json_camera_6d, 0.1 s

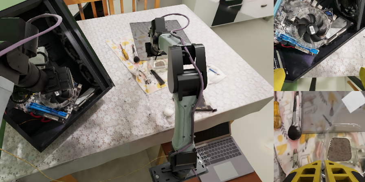R 85 -199 911, -8 -1 100, 99 -11 8, 4. L -262 -11 526, -12 17 98, 95 -25 16, 94. Camera 719, -1 -62 -78
{"right": {"position": [0.085, -0.199, 0.911], "rotation": [-0.107, -0.994, -0.020, 0.991, -0.108, 0.079], "gripper": 0.004}, "left": {"position": [-0.262, -0.011, 0.526], "rotation": [-0.273, -0.953, 0.130, 0.954, -0.251, 0.163], "gripper": 0.094}}

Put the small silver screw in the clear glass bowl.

{"right": {"position": [0.112, -0.204, 0.953], "rotation": [-0.066, -0.989, 0.130, 0.997, -0.061, 0.041], "gripper": 0.003}, "left": {"position": [-0.262, -0.011, 0.526], "rotation": [-0.274, -0.953, 0.130, 0.954, -0.252, 0.164], "gripper": 0.094}}
